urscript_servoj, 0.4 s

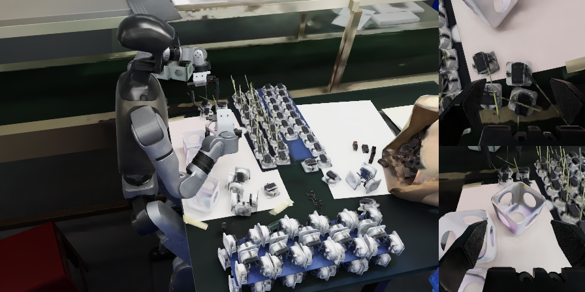R joints -28 -21 22 -24 2 48 61, 232 35 98, 8 87 -49, 99 -11 -2, 82. L joints -23 79 -25 25 -17 -35 -79, 218 260 66, 3 -49 -87, -97 21 -15, 82. Camera 21 -893 933, 16 71 -69, 98 -21 1
servoj([-0.4914, -0.3718, 0.3782, -0.4162, 0.0400, 0.8321, 1.0692]) # right
rq_move(0) # right
servoj([-0.3997, 1.3833, -0.4304, 0.4386, -0.2919, -0.6157, -1.3720]) # left
rq_move(0) # left

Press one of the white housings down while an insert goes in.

servoj([-0.5025, -0.3610, 0.3839, -0.4234, 0.0492, 0.8292, 1.0674]) # right
